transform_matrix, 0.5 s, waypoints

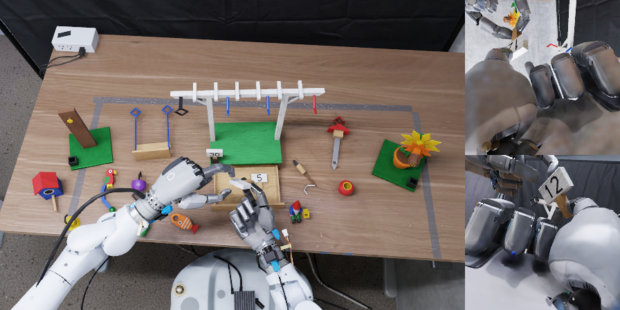R 395 3 215, 49 22 85, -49 -74 47, 10, tips -42 -156 231, -40 -172 231, -20 -146 137, 1 -146 132, 19 -154 122. L 378 51 251, 17 -89 -42, 77 -14 62, 27, tips -34 152 232, -34 188 233, -8 146 136, 12 148 131, 31 153 121. Camera 26 25 1133, 43 2 -90, 5 -100 0
right matrix: -0.726 -0.486 0.487 0.395 0.639 -0.738 0.216 0.003 0.254 0.468 0.846 0.215; gripper: 0.010; thumb: -0.042 -0.156 0.231; index: -0.040 -0.172 0.231; middle: -0.020 -0.146 0.137; ring: 0.001 -0.146 0.132; little: 0.019 -0.154 0.122
left matrix: 0.612 0.773 0.170 0.378 0.429 -0.143 -0.892 0.051 -0.665 0.618 -0.419 0.251; gripper: 0.027; thumb: -0.034 0.152 0.232; index: -0.034 0.188 0.233; middle: -0.008 0.146 0.136; ring: 0.012 0.148 0.131; little: 0.031 0.153 0.121

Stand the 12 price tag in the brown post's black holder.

right matrix: -0.726 -0.486 0.487 0.395 0.640 -0.738 0.216 0.004 0.254 0.468 0.846 0.215; gripper: 0.000
left matrix: 0.610 0.774 0.171 0.383 0.428 -0.140 -0.893 0.026 -0.667 0.618 -0.416 0.240; gripper: 0.026
